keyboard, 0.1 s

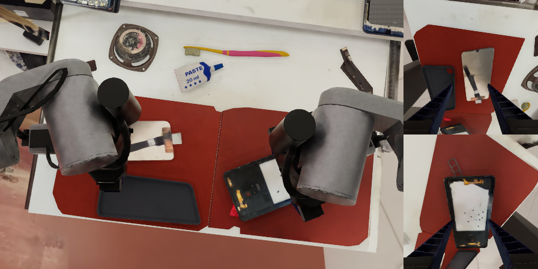R 134 924 83, 0 100 0, 35 0 -94, 79. L -129 925 127, 1 100 0, 3 0 100, 79. Camera 962, 0 99 16, 100 0 0

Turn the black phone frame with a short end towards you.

R> w1 q10 x7 L> f1 w4 x1
